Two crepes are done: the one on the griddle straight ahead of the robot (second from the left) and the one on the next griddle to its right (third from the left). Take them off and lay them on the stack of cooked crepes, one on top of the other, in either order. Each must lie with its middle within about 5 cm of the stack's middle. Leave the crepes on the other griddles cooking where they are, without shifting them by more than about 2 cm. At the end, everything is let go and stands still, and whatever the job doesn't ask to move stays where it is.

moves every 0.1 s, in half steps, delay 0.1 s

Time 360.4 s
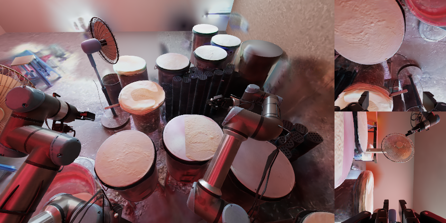C548 R570685439400492506508400500019 L399638361498588548400498499087

R664558361501466488500
R644554377501470488500
R616548400499476490500
R586536426499484492500
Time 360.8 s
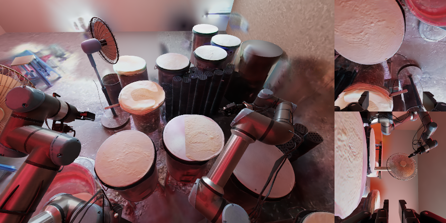C548 R592692420401497489503400500019 L399638361498588548400498499087

R554526453499490494500
R532516473500494496500
R515510487
R507506493
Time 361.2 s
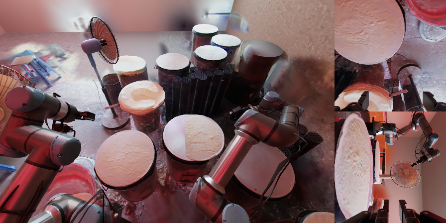C548 R600695413401500484500400500019 L399638361498588548400498499087

R504504496
R502504498
R500504500
hold
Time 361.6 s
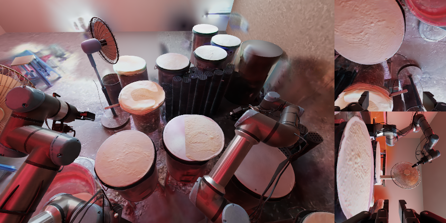C548 R601696412401500483500400500019 L399638361498588548400498499087

hold
hold
hold
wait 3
R500508500500500500520
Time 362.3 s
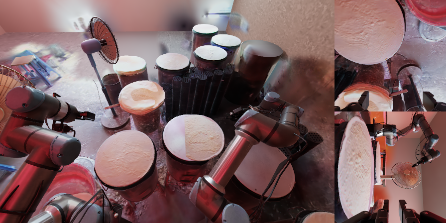C548 R601696412401500483500400500019 L399638361498588548400498499087

R500518500500500500520
R500528500500500500520
R500536500500500500520
R500538500500500500510
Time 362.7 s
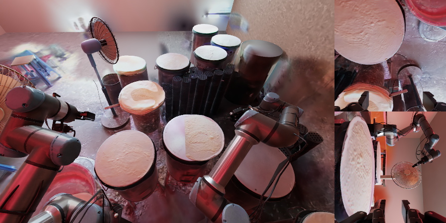C548 R601698412401500483500400500034 L399638361498588548400498499087

R500540500
R500540500
R500540500
R500542500
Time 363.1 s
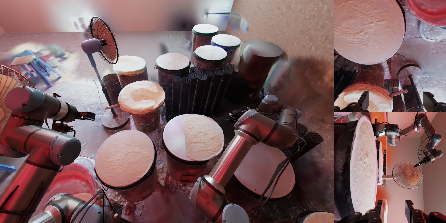C548 R601703412401500483500400500040 L399638361498588548400498499087

R500542500
R500542500
R500540500
R500540500
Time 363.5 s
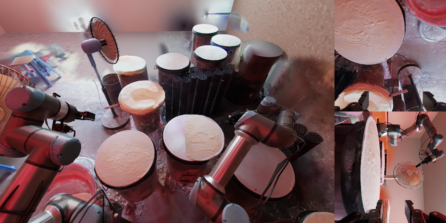C548 R601708412401500483500400500040 L399638361498588548400498499087

R500540500
R500542498
R500542498
R496540498
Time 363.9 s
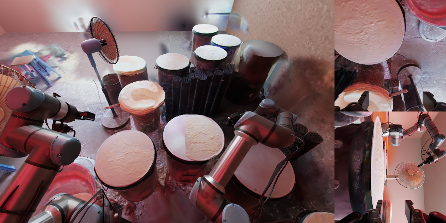C548 R601712412401500483500400500040 L399638361498588548400498499087

R492540499
R484534497
R478528496
R480520496
